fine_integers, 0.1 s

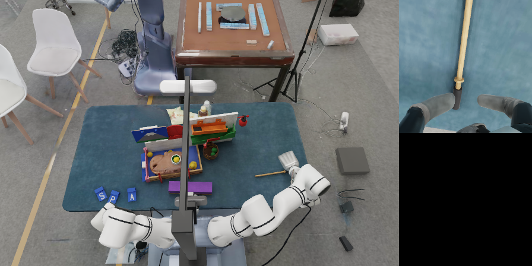R 354 -513 78, 8 -14 -99, 97 25 4, 26, tips 2 97 122, -13 120 150, -15 79 83, -30 81 74, -49 81 77. L 203 18 81, 90 -2 -43, -3 -100 -1, 43, tips 6 88 127, 26 126 147, 27 71 84, 38 80 72, 51 86 60. Camera -151 -24 1290, 52 -2 -85, -4 -100 0
35431,-51318,7846,18331,23649,-884,2556,190,9658,12242,-1254,12002,15032,-1450,7879,8306,-3027,8097,7393,-4923,8089,7675,20296,1783,8076,26533,-526,16718,4264,571,8847,12737,2646,12641,14673,2740,7127,8435,3795,7954,7189,5120,8587,5963

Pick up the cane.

35264,-53130,6613,18915,23137,-1037,2603,197,9679,12205,-1254,11989,15029,-1451,7879,8306,-3033,8091,7410,-4927,8088,7686,20350,1840,8055,26539,-528,16735,5037,571,8849,12735,2648,12612,14668,2733,7129,8421,3801,7951,7200,5119,8587,5963
